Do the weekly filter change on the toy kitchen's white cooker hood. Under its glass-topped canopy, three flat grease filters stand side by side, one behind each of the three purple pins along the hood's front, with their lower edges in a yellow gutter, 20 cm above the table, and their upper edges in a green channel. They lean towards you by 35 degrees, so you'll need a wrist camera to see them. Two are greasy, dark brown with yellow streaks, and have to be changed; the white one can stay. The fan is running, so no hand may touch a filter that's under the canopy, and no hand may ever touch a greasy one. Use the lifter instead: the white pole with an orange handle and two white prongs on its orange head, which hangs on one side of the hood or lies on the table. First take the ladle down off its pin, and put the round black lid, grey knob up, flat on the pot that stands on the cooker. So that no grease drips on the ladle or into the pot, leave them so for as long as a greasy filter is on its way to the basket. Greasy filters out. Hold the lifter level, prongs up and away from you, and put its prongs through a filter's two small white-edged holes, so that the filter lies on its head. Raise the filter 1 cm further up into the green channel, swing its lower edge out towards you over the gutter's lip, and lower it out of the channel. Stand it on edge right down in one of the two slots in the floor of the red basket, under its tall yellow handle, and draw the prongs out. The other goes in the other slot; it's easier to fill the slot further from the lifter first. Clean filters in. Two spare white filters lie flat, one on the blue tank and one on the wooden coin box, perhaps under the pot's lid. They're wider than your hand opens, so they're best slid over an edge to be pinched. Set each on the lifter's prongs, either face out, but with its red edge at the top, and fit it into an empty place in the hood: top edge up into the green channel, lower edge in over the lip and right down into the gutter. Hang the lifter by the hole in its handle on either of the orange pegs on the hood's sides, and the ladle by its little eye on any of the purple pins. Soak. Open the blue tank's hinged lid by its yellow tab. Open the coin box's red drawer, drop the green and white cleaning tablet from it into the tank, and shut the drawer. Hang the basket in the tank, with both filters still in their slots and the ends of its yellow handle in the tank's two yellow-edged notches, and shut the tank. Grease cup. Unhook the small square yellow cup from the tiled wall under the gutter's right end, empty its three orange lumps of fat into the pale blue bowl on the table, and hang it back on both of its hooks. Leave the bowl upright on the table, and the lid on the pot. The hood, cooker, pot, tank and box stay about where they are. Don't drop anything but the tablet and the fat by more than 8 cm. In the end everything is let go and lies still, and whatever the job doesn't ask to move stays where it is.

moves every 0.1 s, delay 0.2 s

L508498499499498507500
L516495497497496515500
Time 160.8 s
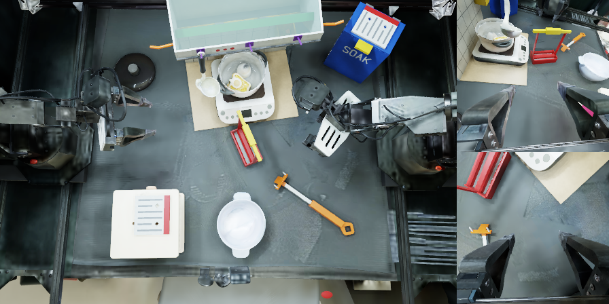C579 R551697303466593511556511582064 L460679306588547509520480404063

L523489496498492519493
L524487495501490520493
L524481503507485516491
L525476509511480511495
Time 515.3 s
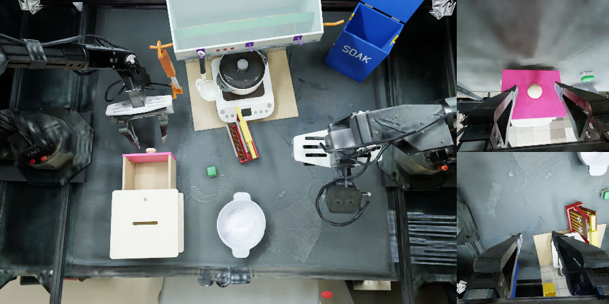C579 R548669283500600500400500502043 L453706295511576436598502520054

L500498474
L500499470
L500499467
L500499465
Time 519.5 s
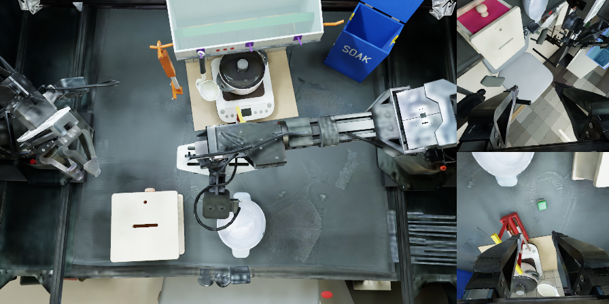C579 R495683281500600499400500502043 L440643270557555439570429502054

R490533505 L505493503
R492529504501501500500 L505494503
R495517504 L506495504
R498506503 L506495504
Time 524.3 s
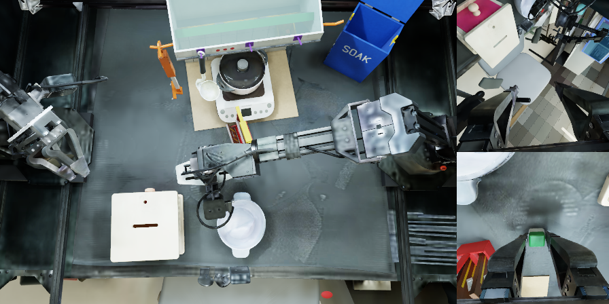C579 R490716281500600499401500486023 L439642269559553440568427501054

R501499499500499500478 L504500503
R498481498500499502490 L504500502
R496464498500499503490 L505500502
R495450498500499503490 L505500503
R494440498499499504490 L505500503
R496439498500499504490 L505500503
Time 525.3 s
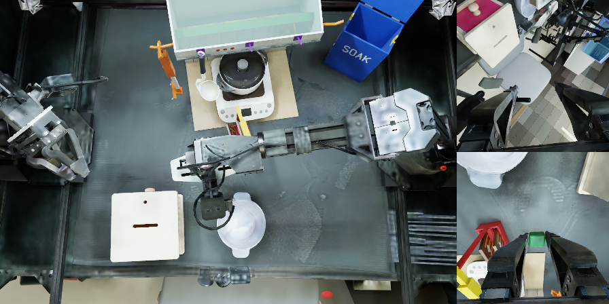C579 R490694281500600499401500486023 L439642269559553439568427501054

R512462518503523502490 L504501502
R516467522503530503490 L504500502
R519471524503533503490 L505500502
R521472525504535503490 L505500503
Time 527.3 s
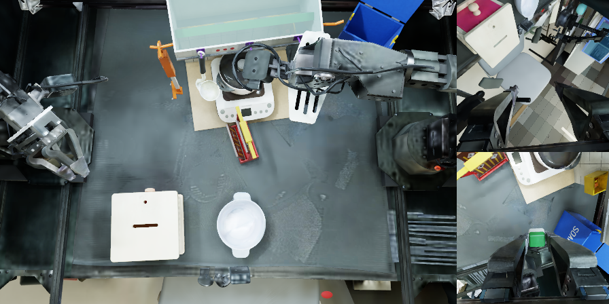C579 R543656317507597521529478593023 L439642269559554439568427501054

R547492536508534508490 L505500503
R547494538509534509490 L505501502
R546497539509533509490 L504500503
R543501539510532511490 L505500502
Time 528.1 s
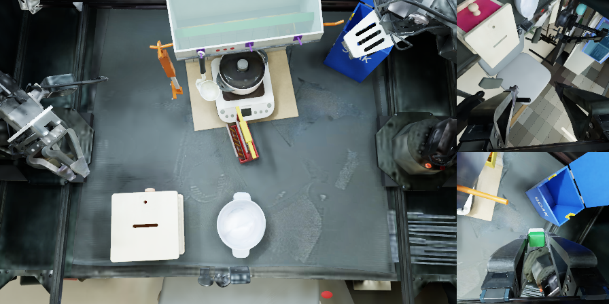C579 R574653343505593535592482535023 L439642269559553439568427501054

R528525548511526516490 L504500502
R519532538508518511490 L505500503
R512536527505511506490 L505501503
R504536513502504502490 L504500502
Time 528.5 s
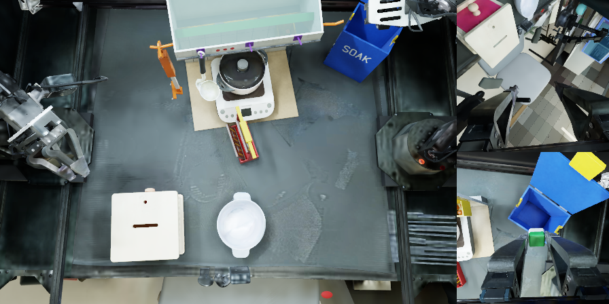C579 R584660358501589546600498502023 L439642269559553439568427501054

R501534506 L505500502
R501521503 L504501502
R502512503 L505500502
R502504502 L505500502
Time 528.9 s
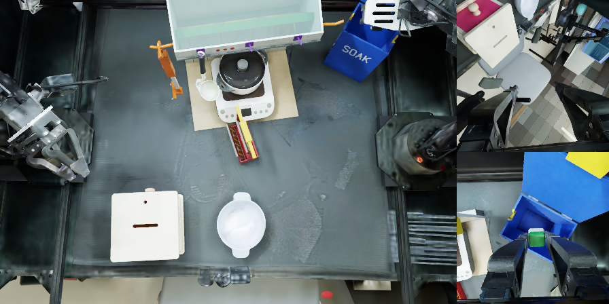C579 R585670361499588547600501499023 L439642269559553439568427501054

R501500501501500500490 L504500502
R501500502 L504501503
R502501502 L504500502
R501502502 L505500502
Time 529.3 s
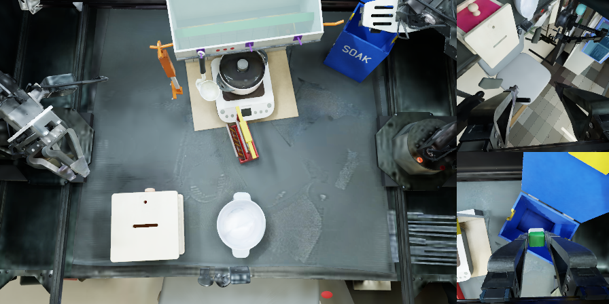C579 R585670361499588548600502499023 L439642269559553439568427501054

R502502502 L505500502
R501502502 L505500503
R502502502 L505500502
R502502502 L504500502
R502502502 L504500502
R501502502 L505500503
R501502502 L504500502
R501502502 L505500502
R501502502 L505501502
R501502502 L504500503
R501502502 L504500503
R501502502 L505500502
R501502502 L505500502
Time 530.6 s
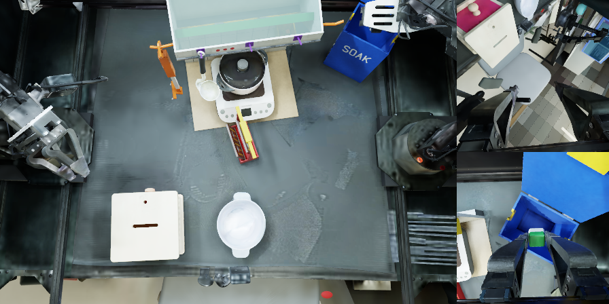C579 R585670361499588548600502499023 L439642269559554439568427501054

R501502502 L505500503
R501502502 L505500503
R501502502 L504500502
R501502502 L505500503
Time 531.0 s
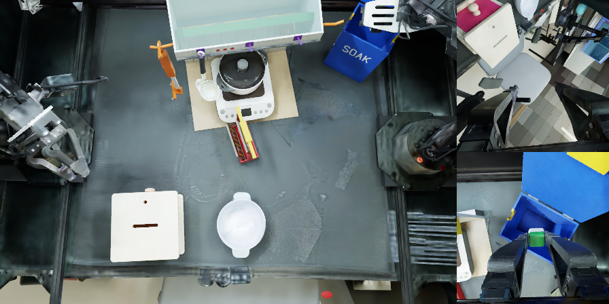C579 R585670361499588548600502499023 L439642269559553439568427501054

R501502502 L505500503
R501502502 L505501502
R501502502 L505500502
R501502502 L505500503
R501502502 L504500502
R501502502 L504501502
R501502502500500499522 L504501503
R501501503500500499522 L505500502
R501502502500500499518 L505501503
R501502502 L505501503
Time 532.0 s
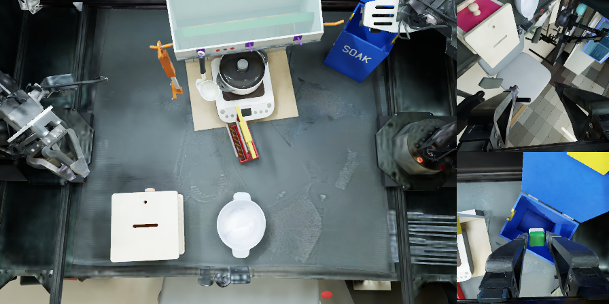C579 R585670361499588548600502499042 L439642269559553439568427501054

R501502502 L505500503
R501502502 L504500502
R501502503 L505500502
R501502503 L505500502
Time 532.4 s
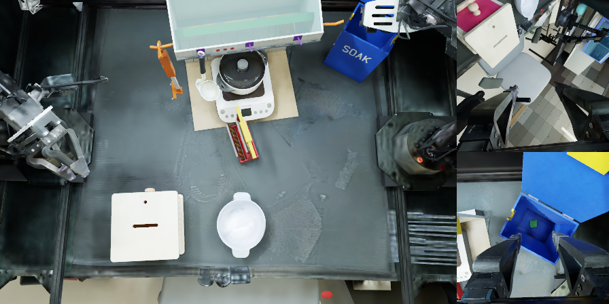C579 R585670361499588548600502499044 L439642269559553439568427501054

R502502503 L505500503
R499488502 L504500503
R495474501501498500500 L505500502
R494473487500497498500 L505500502
R493480473499496496500 L504500502
R494488476499496496500 L504501503
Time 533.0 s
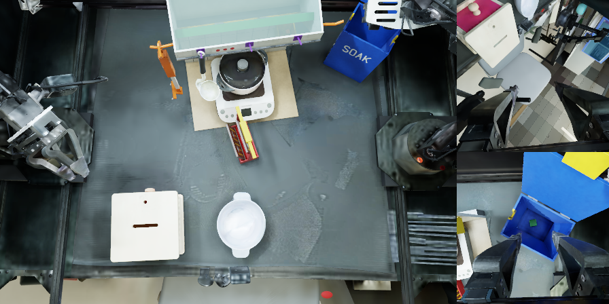C579 R585665359499588547600501500044 L439642269559553439568427501054

R489495476499495495500 L504501503
R484499474499494495500 L504500502
R481500472498492495500 L505500502
R477501474499493495500 L505500503
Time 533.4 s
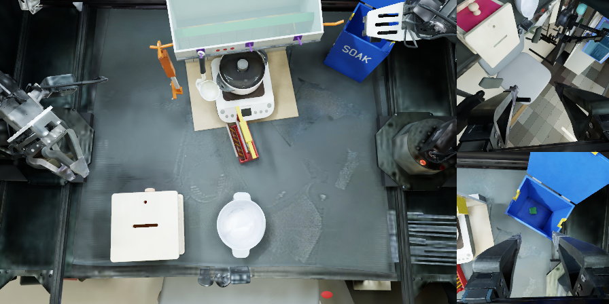C579 R581663348501590544600496505044 L439642269559553439568427501054

R474502475499494495500 L505500503
R472503476500493495500 L504500502
R470503477501494496500 L505500502
R468502478502494497500 L505500503
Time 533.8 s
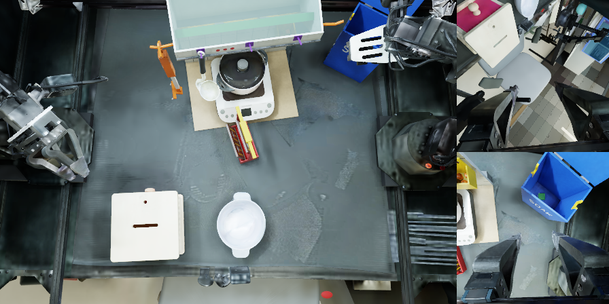C579 R573664337502591542599492514044 L439642269559553439568427501054

R466503477503494497500 L505500503
R477501486503496498500 L505500502
R476501486503496498500 L505500503
R472501484504497499500 L505500502
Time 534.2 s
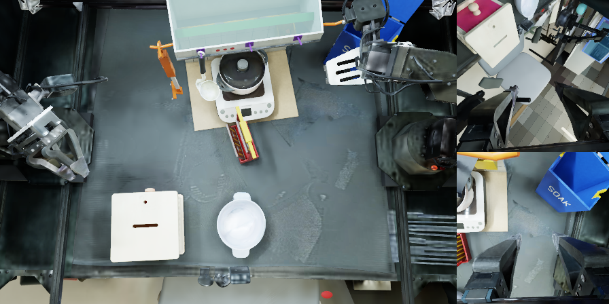C579 R563666328502590543597489520044 L439642269559553439568427501054

R466502477505496498500 L505500503
R475502484504497499500 L505500502
R475501485506497500500 L505501503
R471501483507498501500 L504501503
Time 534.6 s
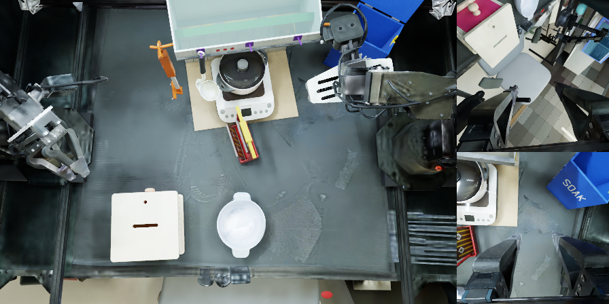C579 R555667321502589545596487523044 L439642269559553439568427501054

R465503476508496501500 L504500502
R475501485506497501500 L505500503
R476501485506497502500 L505500502
R472502483507498503500 L505500503
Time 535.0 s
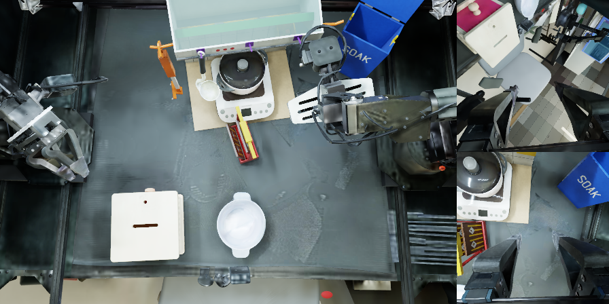C579 R546668314499586551596486525044 L439642269559553439568427501054

R466503475508497503500 L505500503
R476500483506497503500 L505500503
R476500484507498504500 L505500503
R472500481508499506500 L505501502
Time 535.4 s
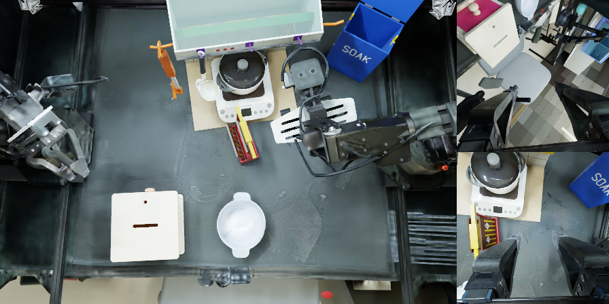C579 R537669307496583556596487526044 L439642269559553439568427501054

R467502474509497506500 L505500503
R476500482507497505500 L505500503
R477501482507497506500 L505500503
R473501479508498508500 L504500502
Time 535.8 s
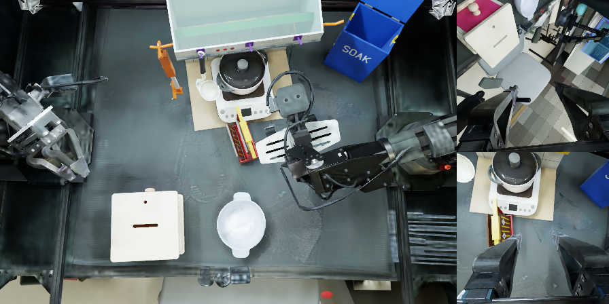C579 R529671300490578562596491527044 L439642269559553439568427501054

R468502472509497509500 L505500502
R477500481506498506500 L505500502
R478502484506498506500 L505500503
R477503488506498508500 L505501503
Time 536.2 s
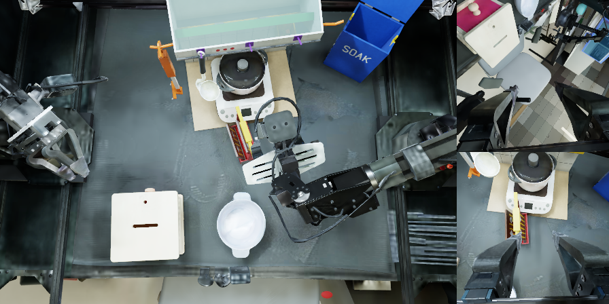C579 R520672292483572567596496528044 L439642269559553439568427501054

R476504486506497508500 L505501503
R483501490504498505500 L504500502
R491502501503499502500 L505500503
R494503509 L505500503
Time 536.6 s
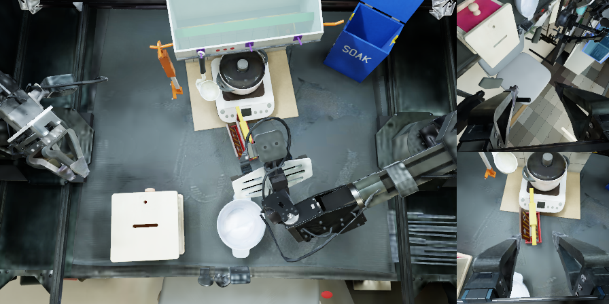C579 R514674288478567570596501529044 L439642269559553439568427501054

R495505511 L505500503
R498506513 L504500502
R498506513502502500500 L504500502
R499504512 L505500503
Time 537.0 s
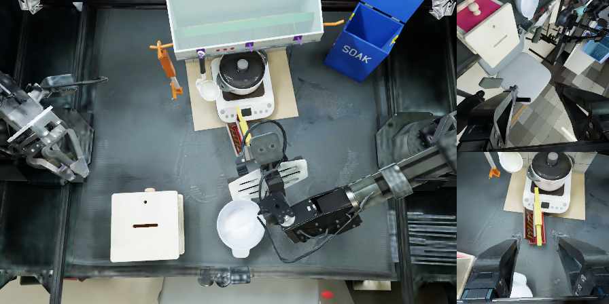C579 R513676290477567570595502530044 L439642269559553439568427501054

R499504511 L505500503
R499502510 L505500503
R499501507 L505500503
R499500506 L505500503
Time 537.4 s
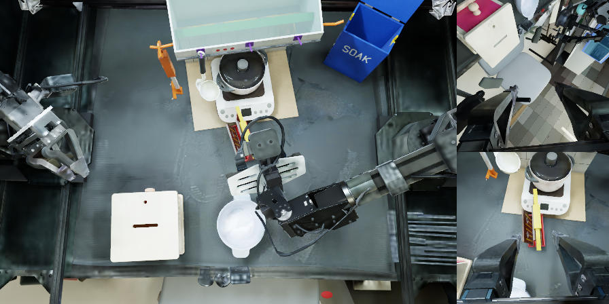C579 R513678292477567571596501529044 L439642269559553439568427501054

R499499503 L505501503
R499499501501499500500 L505500502
R499498500 L505500503
R499498501 L505501503
R499498502 L505500503
R499498502 L505500502
R499498502 L504500502
R499498502 L505500503
R499498502 L505500503
R499498502 L505500503
R499498502 L505500503
R499498502 L505500503
R499498502 L505500503
R499498502 L505500503
R499498503 L504501502
R499498502 L503500502
R499498502 L503499501
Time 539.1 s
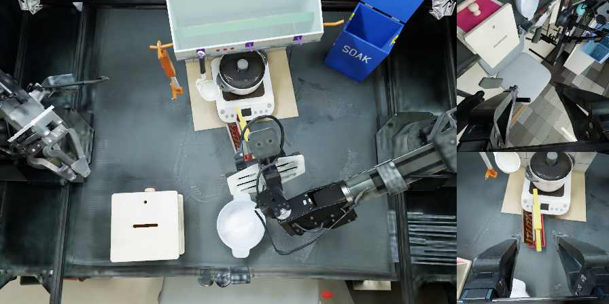C579 R513678292478567571596501529044 L439642270559553439568427502054

R499498502 L503500501
R499498502 L502499501
R499498502 L502500501
R499498502 L502500501
R499498502 L502500501
R499498502 L502500501
R499498503 L502500501
R499498502 L502500501
R499498502 L502500501
R499497503 L502500501
R499498503 L502500501
R499498502
R499498502
R499504510
R499509517
R499513519
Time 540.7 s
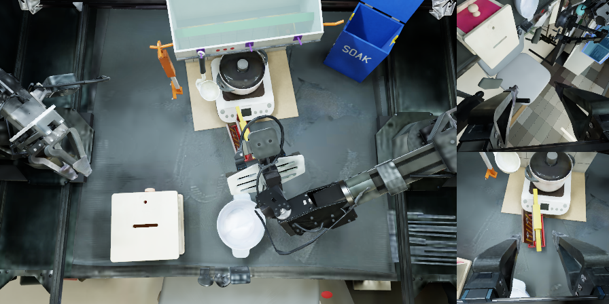C579 R513678292477567571595501530044 L440642270559553439568427502054

R498513520502500501500
R498513517
R497511515
R497511515
